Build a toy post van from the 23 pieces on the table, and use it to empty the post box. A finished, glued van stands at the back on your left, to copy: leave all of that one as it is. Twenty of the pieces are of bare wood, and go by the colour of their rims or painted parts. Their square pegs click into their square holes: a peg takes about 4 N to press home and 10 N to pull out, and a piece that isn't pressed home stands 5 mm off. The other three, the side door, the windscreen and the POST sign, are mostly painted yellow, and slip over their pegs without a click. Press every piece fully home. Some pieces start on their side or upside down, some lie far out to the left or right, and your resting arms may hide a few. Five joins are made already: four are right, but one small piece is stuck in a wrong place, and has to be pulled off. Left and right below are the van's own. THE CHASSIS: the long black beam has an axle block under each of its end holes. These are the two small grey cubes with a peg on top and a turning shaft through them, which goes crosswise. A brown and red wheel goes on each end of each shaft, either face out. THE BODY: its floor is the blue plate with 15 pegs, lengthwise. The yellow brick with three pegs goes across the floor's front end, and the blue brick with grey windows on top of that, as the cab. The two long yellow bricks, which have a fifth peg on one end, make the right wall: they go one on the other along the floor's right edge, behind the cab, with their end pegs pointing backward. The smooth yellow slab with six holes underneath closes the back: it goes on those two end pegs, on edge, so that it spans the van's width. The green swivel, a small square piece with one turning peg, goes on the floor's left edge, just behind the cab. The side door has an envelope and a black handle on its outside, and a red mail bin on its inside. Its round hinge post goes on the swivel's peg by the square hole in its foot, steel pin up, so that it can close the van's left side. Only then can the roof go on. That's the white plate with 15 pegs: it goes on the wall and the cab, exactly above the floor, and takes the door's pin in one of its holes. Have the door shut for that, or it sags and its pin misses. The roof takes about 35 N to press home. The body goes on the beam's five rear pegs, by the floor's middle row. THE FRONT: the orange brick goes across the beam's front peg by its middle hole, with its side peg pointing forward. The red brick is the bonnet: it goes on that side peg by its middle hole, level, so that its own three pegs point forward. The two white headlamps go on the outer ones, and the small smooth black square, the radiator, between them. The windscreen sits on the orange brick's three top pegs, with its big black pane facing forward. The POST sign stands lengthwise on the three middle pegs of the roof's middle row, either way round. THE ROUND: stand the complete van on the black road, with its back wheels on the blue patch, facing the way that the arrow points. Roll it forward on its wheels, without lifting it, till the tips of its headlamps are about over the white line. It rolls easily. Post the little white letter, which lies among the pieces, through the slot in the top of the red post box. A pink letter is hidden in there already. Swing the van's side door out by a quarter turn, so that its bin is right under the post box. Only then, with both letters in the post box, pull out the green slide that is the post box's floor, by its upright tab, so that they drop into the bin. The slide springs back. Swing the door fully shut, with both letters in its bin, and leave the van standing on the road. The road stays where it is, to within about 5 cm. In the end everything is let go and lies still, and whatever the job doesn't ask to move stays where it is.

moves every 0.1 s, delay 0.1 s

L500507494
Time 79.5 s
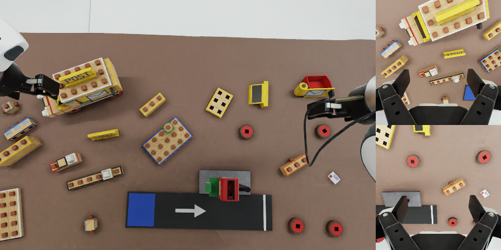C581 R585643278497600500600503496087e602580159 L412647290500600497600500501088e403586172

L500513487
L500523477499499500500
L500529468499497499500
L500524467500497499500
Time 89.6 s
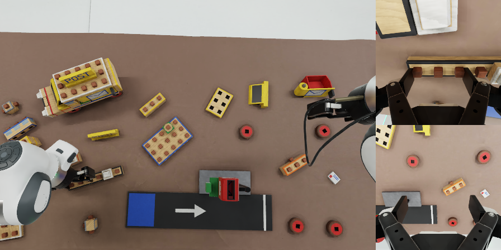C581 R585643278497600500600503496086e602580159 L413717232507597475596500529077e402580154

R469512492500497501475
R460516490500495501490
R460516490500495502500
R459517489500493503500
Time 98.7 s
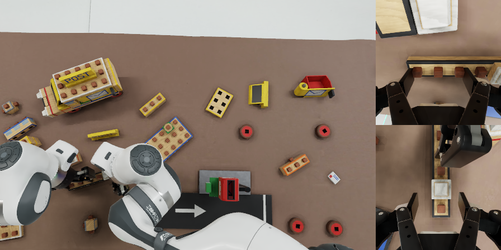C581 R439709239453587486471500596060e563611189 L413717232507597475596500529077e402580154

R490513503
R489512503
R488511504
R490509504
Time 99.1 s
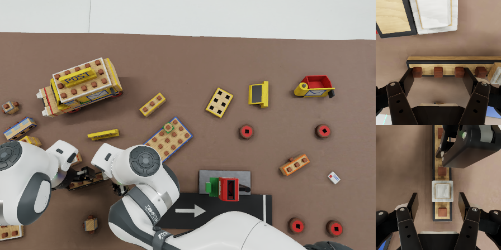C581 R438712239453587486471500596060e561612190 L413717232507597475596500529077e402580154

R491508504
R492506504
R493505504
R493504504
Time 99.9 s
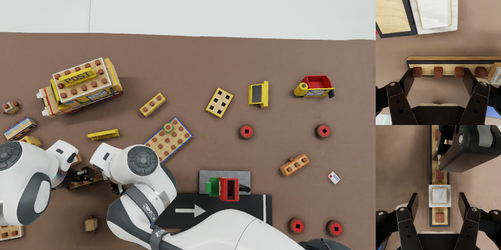C581 R436714239453587486471500596060e560614190 L413717232507597475596500529077e402580154

hold
hold
R502498499
R502498499
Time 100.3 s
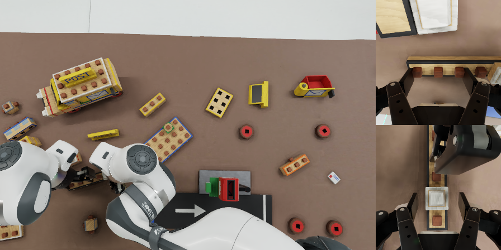C581 R435715240452587486471499596060e559615191 L413717232507597475596500529077e402580154

R502499499
R502499499
R502499499
R502499499
R502499499
R502499499
R502499499
R502499499
R502499499
R502499499
R502499498
R502500498
R502500498
R502501498500499500460
R502500499500500500460
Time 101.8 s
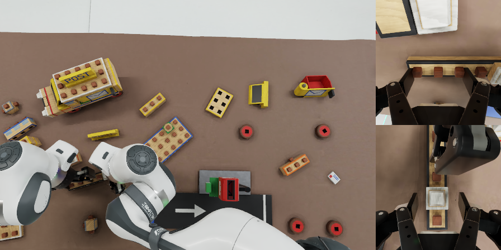C581 R435714240452587486471499596059e560615190 L413717232507597475596500529077e402580154

R501500500500500500460
R501500500500500500460
R501500501500500501469
R501500501500500501469
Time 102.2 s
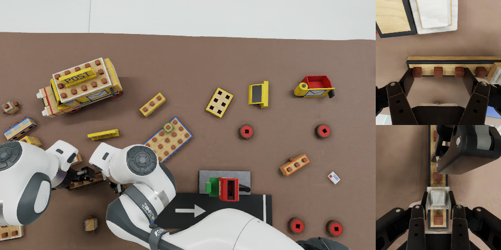C581 R435714239453587486471499596031e560615190 L413717232507597475596500529077e402580154

R501500501500500501469
hold
hold
hold
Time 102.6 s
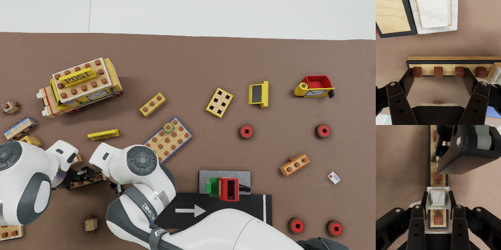C581 R435714239452587487471499596031e560615190 L413717232507597475596500529077e402580154

hold
hold
hold
hold
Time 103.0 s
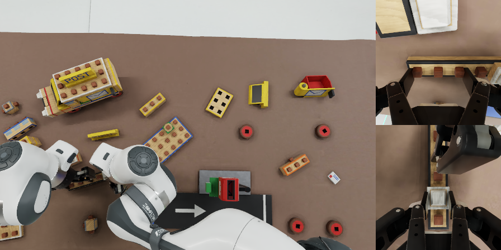C581 R435714239452587487471499596031e560614190 L413717232507597475596500529077e402580154

hold
R500498501 L499503499
R500496501 L499506499
R499493501 L499508498
R499491502 L499510497499500501490
R498489502 L498513496
R498487502 L498515495498500501490
R498484502 L498517495
R497482502 L498519494497499502490
R497480502501500501490 L498522493497499502490
R497478503 L497524492497499502490
R496475503 L497524492497499502490
R496473503 L497524492497499502490
R496471503 L497524492497499502490
R495469503 L497524492497499502490
R495467503 L497524492497499502490
R494470503 L497524492496500502490
R494480500 L497524492496500502490
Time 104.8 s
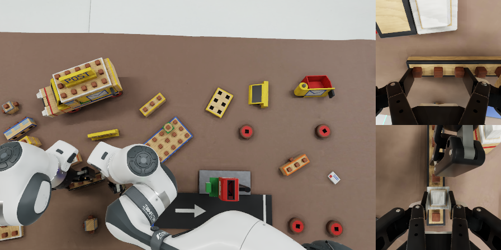C581 R435708241451586488471497596031e561613190 L413717232507597476596500529077e402580153

R493488497499500501490 L497524492496500502490
R492492495 L497524492496500502490
R491492495 L497524492496500502490
R491493495 L497524492496500502490
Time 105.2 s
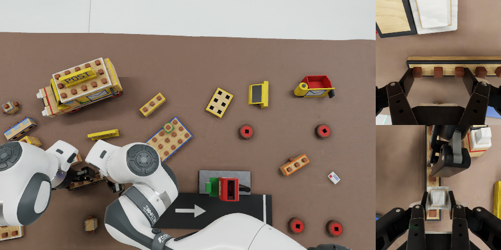C581 R436705242451586489471496596031e562611189 L413717232507597476596500529077e402580153

R492493495 L497524492496500502490
R492494495 L497524492496500502490
R492495495 L497524492496500502490
R492496494 L497524492496500502490
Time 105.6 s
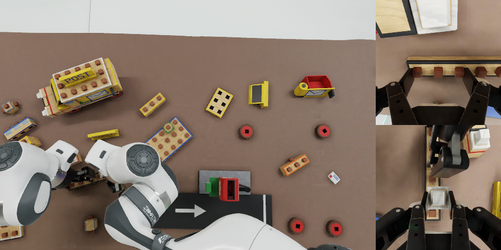C581 R436704242450586489471495596031e562610189 L413717232507597476596500529077e402580153

R492496494 L497524492496500502490
R492496495 L497524492496500502490
R494497497 L497524492496500502490
R495498499 L497524492496500502490
R496500500 L497524492496500502490
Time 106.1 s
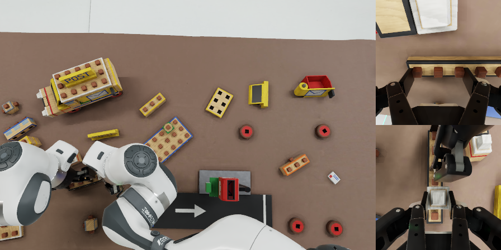C581 R435702241450586488470497595031e562610188 L413717232507597476596500529077e402580153

R496502500 L497524492496500502490
R497502500 L497524492496500502490
R497503501 L497524492496500502490
R498503502 L497524492496500502490
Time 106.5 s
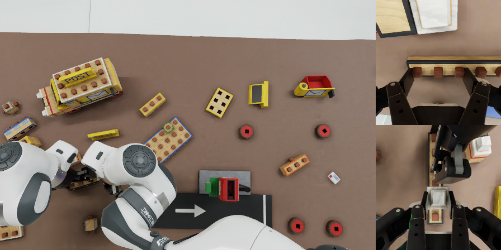C581 R434702240450586487471497596031e562611188 L413717232507597476596500529077e402580153

R499503502 L497524492496500502490
R499502502 L497524492496500502490
R500501502 L497524492496500502490
L497524492496500502490
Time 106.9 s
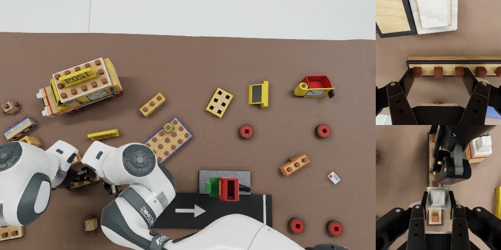C581 R434703240450586487471497596031e562611189 L413717232507597476596500529077e402580153

L497524492496500502490
L497524492496500502490
L497524492496500502490
L498520493497500502490
L498517494
L498514496498500501490
L499510497
L499507498499500501490
L499504499
L499504499499500500514
L499504499499500500506
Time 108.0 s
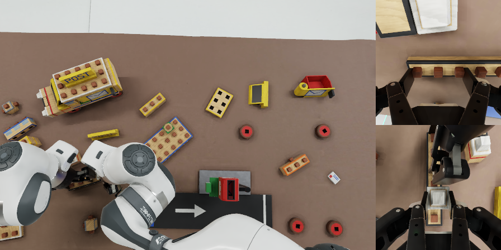C581 R434703241450586487471497596031e561611189 L413717232507597476596500529077e402580153

L499504499499500500506
L499503500
L500500505
L500498508
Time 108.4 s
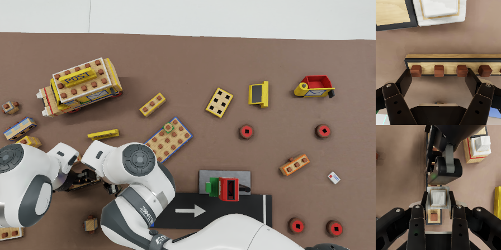C581 R434703241450586487471497596031e561611189 L413718230507596474596501529083e402580153

L500498508
L500498507
L500499505
L500500503
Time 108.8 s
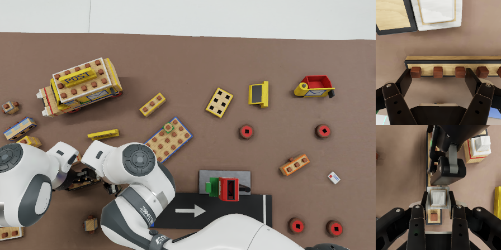C581 R434703241450586487471497596031e561611189 L413717231507597475596500529083e402580153

hold
hold
hold
hold
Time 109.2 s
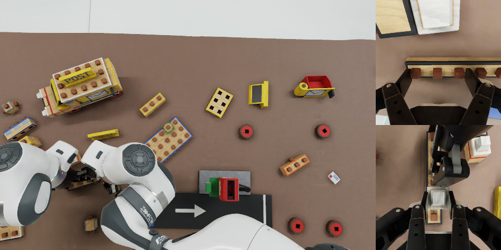C581 R434703241450586487471497596031e561611189 L413717232507597476596500529083e402580154

hold
hold
hold
hold
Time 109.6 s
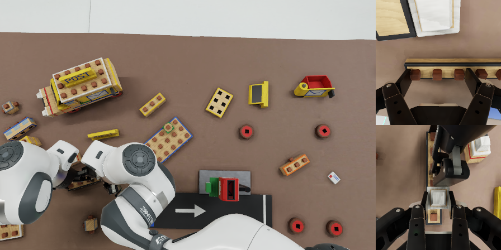C581 R433703241450586488471497596031e561611189 L413718232507597475596500529083e403580155

hold
R503490498 L499489502
R505480497 L498480505
R515464496500501499490 L497470508501494501500
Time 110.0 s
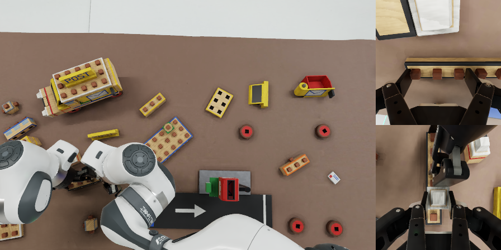C581 R433702241450586488471497596031e562610188 L413717232507596474596500529083e402580154

R526453494499501498490 L496464509503489502500
R535450493498502496490 L496467506504485503478
R541453493497502494490 L497471502504482503478
R542458492497503494490 L498476498503481503480
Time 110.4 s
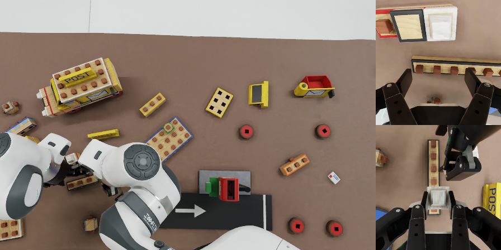C581 R439687241450586489472496596031e567603184 L411709237509597476592501539067e402579152

R531473492497503495490 L499482496503485502495
R530476492497504495490 L500485496503485502500
R530476492497504495490 L500485496503483502500
R534472493496505494490 L499485496503481502500
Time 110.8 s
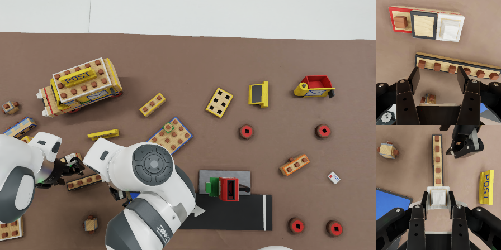C581 R447678241453587490473497596031e572596179 L411706238510597479587502549062e402579149

R529477494497504495490 L500487495503485502500
R531475493497504495490 L499487494503484502500
R534474493497505494490 L499487494503483501500
R538472493497505493490 L499486494503481501500
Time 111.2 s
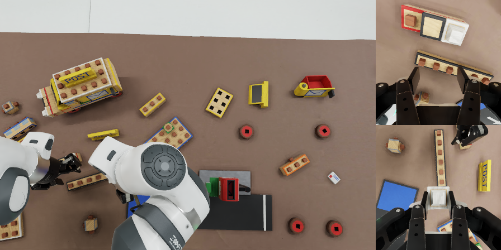C581 R454669240455589490476498597031e576591174 L410703239511598481579503561062e402579147

R531478494497505494490 L499488493503485501500
R534479494497505494490 L498489493503484502500
R538480494497506494490 L498489493503483501500
R544479495497506493490 L498489494504481501500
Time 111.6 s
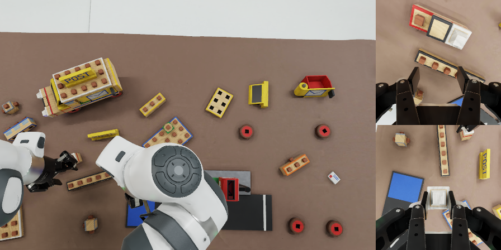C581 R463661240459591491479501598031e581587169 L409701240513598483570503572062e402578145

R537484496498506494490 L498490494504484501500
R539486495498506493490 L498491495504484501500
R542488494498506493490 L497492496504483501500
R548488494498507492490 L496492498504481501500
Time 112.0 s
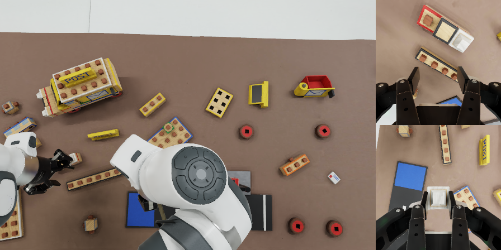C581 R473655239463592492483502599031e585583163 L407699240514598486559503581062e402578143

R540491495498506493490 L497494497504484501500
R542492495498507493490 L497494497504484501500
R545495494498507493490 L497495498504482501500
R550496494498507492490 L496495499505480501500
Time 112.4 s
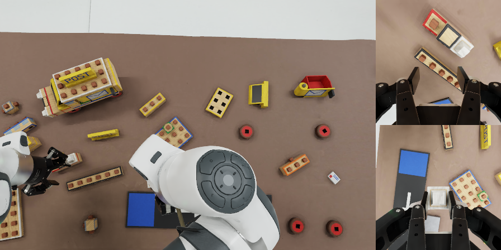C581 R485651239468594493488504599031e589581156 L406698241516598489546503589062e401578142

R541498495499506493490 L497495497504484501500
R543499494499506493490 L497495497504484501500
R545501494499506493490 L497495498504483500500
R552502494499507492490 L496495499504481500500
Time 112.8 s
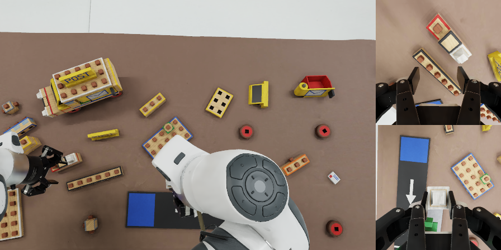C581 R495650239471596494492504600031e592579151 L404698243517598491534502594062e401578142

R543502495499506493490 L497496497504484500500
R545502495500506493490 L496496497504484500500
R547503494500506492490 L496496498504482500500
R553503495500506491490 L495496499504480500500
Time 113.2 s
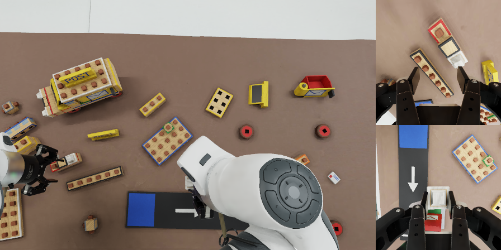C581 R507649238475597494498505600031e595578145 L402698244519598495521501598062e401578141

R544503496500505492490 L496496497503484500500
R546503497501504492490 L496496497503484500500
R550503497501504491490 L495496498503483500500
R556504497501504490490 L494496500503481499500
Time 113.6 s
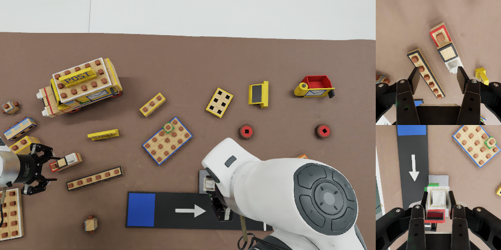C581 R519649237478597495504506600031e597577139 L400698245520598498505501600062e401578141

R548503498501503490490 L496496498503484500500
R549503498501504490490 L495496499503484499500
R551503497502504490490 L495497500503482499500
R557503498502504489490 L494497501503481499500
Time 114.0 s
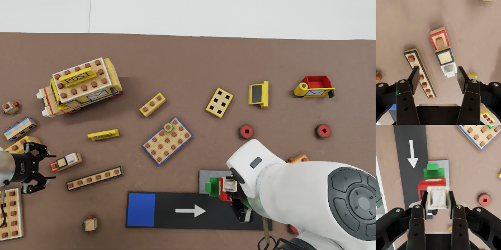C581 R529649237482598496508506599031e599577134 L398698247522598501493501600062e401578141

R548503498502503491490 L495498499503484500500
R549502497501503491490 L497502499503484499500
R552502497501503490490 L499506499502482499500
R558502497501504489490 L499509500502481498500
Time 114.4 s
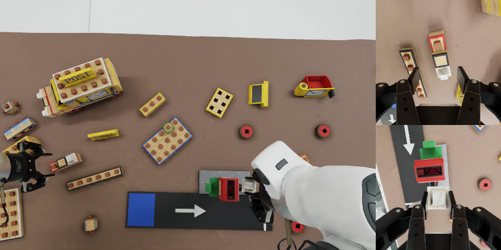C581 R543650236486599497513505599031e601577129 L397698248523597505477500597062e401578141

R548502498501503491490 L500508499502484499500
R549502497501503491490 L501512499501488499500
R552502496501503491490 L503515500501490500500
R558502496501503490490 L504519501501491500500
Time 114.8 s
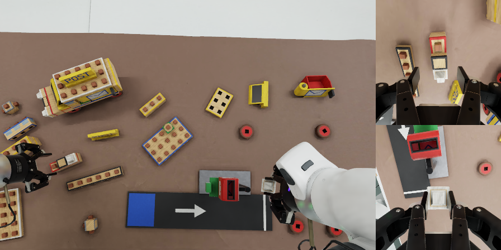C581 R554650236489599498517504599031e603578125 L396700248524597508467501594062e401578142

R548501497501502491490 L504517501501492500500
R549500496501502491490 L505513501501494500500
R551500496501502491490 L506508501501496501500
R553501496501503491490 L506504501501496501500
